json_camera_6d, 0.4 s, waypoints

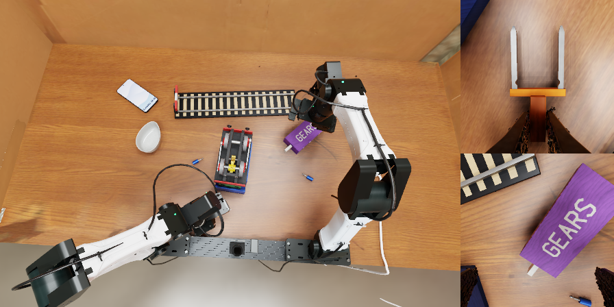R 246 -103 849, -12 18 98, 95 30 6, 93. L -71 202 862, 29 14 95, 45 85 -27, 11. Camera 901, 1 -31 -95
{"right": {"position": [0.246, -0.103, 0.849], "rotation": [0.284, -0.936, 0.210, 0.952, 0.302, 0.058], "gripper": 0.093}, "left": {"position": [-0.071, 0.202, 0.862], "rotation": [0.846, -0.502, -0.180, 0.450, 0.853, -0.266], "gripper": 0.011}}

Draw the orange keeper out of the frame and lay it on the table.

{"right": {"position": [0.291, -0.127, 0.858], "rotation": [0.599, -0.777, 0.193, 0.801, 0.587, -0.120], "gripper": 0.094}, "left": {"position": [-0.071, 0.203, 0.862], "rotation": [0.846, -0.501, -0.180, 0.448, 0.853, -0.268], "gripper": 0.000}}
